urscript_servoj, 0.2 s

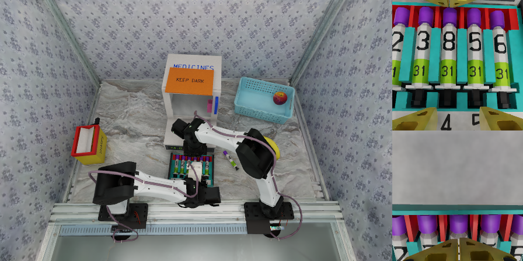R joints 53 117 89 -61 2 55, 240 2 62, 3 0 -100, -5 -100 0, 0. L joints -89 99 55 -37 -41 -82, 129 1 66, 66 -7 -75, -4 -100 5, 29. Camera -161 -1 978, 50 0 -86, -1 -100 0
servoj([0.9195, 2.0425, 1.5560, -1.0618, 0.0272, 0.9651]) # right
rq_move(255) # right
servoj([-1.5451, 1.7365, 0.9683, -0.6517, -0.7195, -1.4273]) # left
rq_move(176) # left

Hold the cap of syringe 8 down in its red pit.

servoj([-1.5508, 1.7509, 0.9795, -0.6904, -0.7743, -1.4286]) # left
rq_move(179) # left
